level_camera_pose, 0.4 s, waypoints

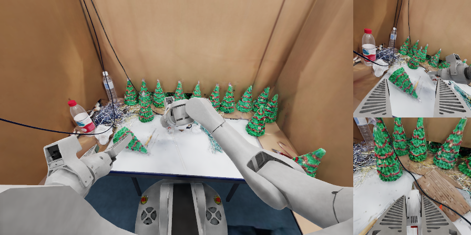R -58 537 617, -23 71 67, 94 -1 33, 37. L -224 387 334, 2 39 92, 94 -31 11, 119. Base. Camera 595, 0 63 77, 100 0 0
R486634404477571567594499533037 L444597334502539592594469511119 B500500500

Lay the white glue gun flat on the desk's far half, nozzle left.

R485634403469572562590501544000
